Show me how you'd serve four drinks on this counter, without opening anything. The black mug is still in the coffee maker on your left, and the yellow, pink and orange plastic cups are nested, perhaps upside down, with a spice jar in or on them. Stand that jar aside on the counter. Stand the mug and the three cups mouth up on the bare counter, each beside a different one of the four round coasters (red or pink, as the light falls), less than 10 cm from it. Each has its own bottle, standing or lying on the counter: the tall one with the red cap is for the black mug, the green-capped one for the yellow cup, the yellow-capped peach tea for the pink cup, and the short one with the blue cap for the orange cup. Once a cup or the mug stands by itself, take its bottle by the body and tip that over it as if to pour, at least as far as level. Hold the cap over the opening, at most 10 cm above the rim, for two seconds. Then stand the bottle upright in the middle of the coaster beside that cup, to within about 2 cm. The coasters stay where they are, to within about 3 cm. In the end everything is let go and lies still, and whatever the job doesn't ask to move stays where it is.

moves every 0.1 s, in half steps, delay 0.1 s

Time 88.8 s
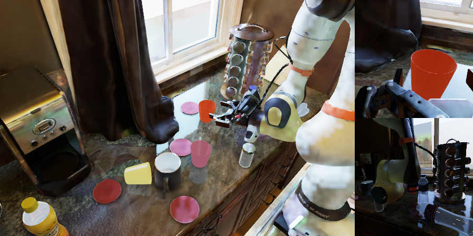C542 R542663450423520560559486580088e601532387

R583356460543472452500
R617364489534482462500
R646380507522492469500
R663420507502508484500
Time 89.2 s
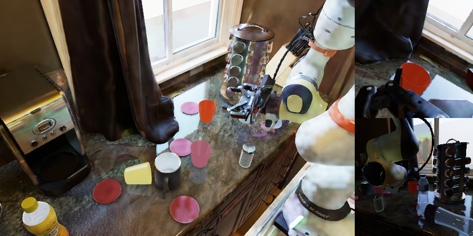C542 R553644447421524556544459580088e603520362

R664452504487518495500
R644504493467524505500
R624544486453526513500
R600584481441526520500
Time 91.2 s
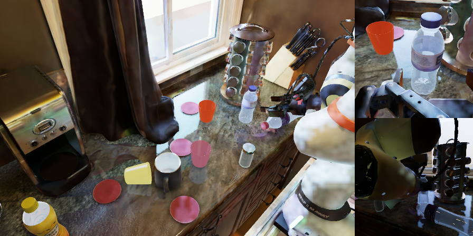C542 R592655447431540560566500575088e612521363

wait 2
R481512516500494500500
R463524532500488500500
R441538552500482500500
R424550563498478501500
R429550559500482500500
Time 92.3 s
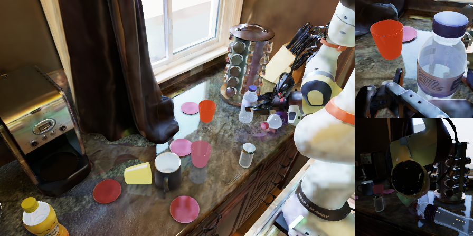C542 R578662457423541548553501585088e611527378

R495508513
R497504510
R497502508
R497500508
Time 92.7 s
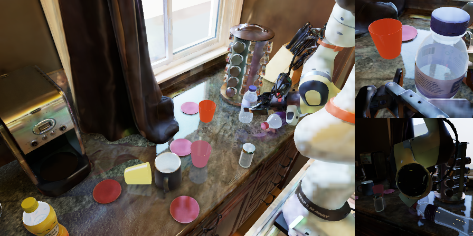C542 R577663458422541547553502585088e611528380

R497500508
R498502505
hold
hold
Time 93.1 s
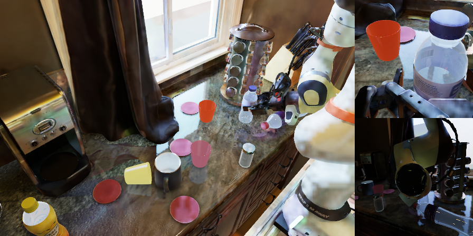C542 R576663459423541549554501584088e611528381

hold
hold
hold
hold
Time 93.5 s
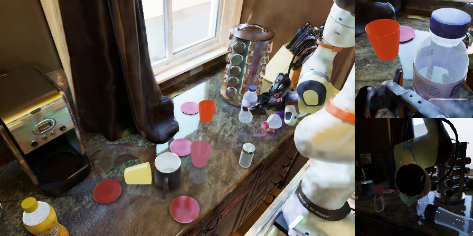C542 R576664459423541549554500584088e611528381

hold
hold
hold
R499498498501498502460
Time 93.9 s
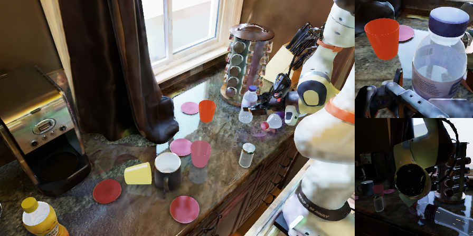C542 R577664459423541549554500584088e611528381

R499498498501498502460
R499498498501498502460
R497498499501498502460
R497498499501498502460
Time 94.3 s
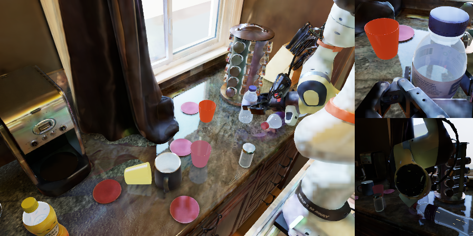C542 R577664459423541549554500584059e611528381

R497498499501498502460
R497498499501498502460
R497498499500498500460
R498468496500494500490
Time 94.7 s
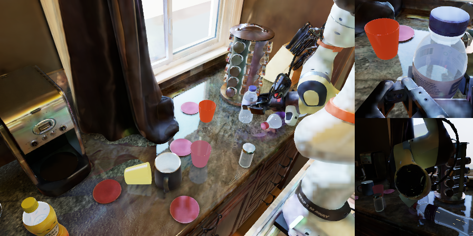C542 R577664459423541549554500584058e611528380

R498440496500490500490
R499400498501490502490
R499360503499492503490
R475352497501492502490
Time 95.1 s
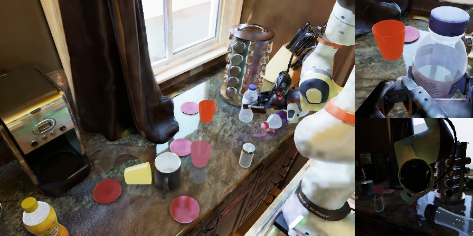C542 R576660458421542545549500587058e610526377

R452358487502490499490
R403388464488490507490
R364418448474490515490
R361454446448502532490
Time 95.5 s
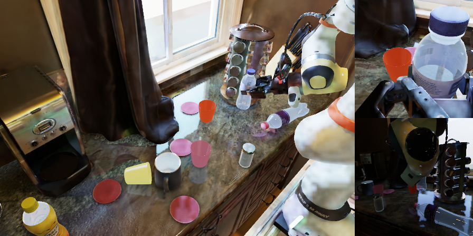C542 R568643457417539539543502590058e607521364

R375476454429516544490
R392492469411528558490
R400500478397534566490
R402510488390534569490
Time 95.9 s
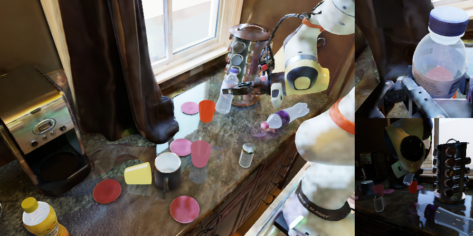C542 R548640449410532529541542581058e604521363

R398518494388532570490
R396522499385528568490
R394524505385526568490
R402522510394520563490
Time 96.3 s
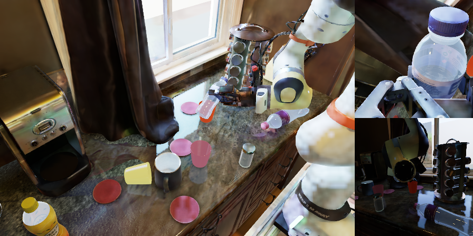C542 R533644445406517529527589537058e601525374

R410520513402518557490
R431512517424514546490
R447504519442510537490
R467494520464508523490
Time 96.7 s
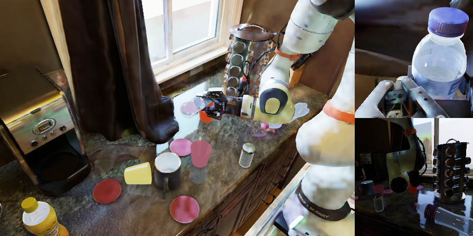C542 R520650443405505531501599487058e599531387

R480488521480506515490
R489482520489504509490
R490478517494504507490
R492478516496504506490
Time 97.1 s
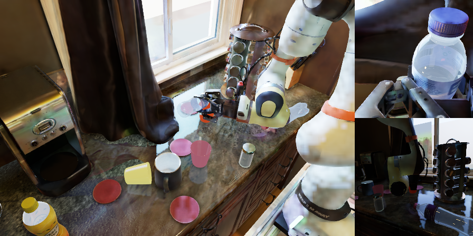C542 R519651444405504531497598480058e598534390

R491478515496504506490
R492480512
R497484508
R502488504
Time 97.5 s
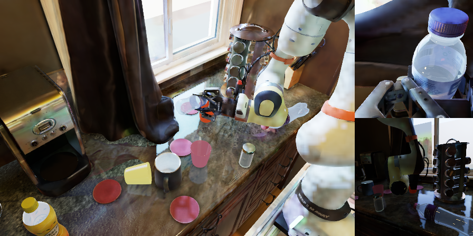C542 R518649445405502533495597478058e598534390

R504492500
R504494500
R503498497
R502500495
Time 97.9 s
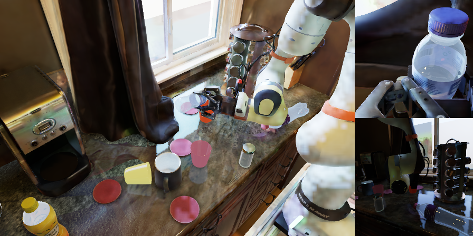C542 R518648447406501533494597478058e598533389

R501502493
R501502493
R502502495
hold
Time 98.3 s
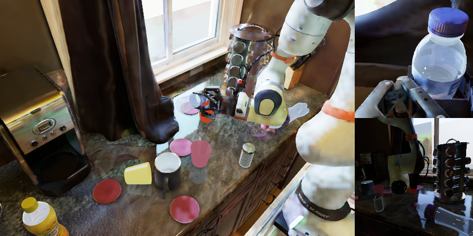C542 R518648446406502533494597478058e598533389

hold
hold
hold
hold
hold
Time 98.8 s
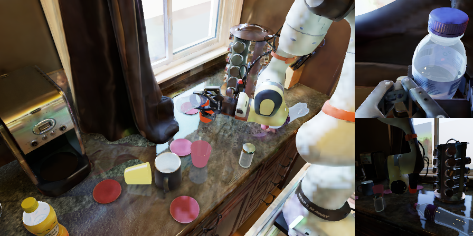C542 R518648446406502533494597478058e598533389

hold
hold
hold
hold
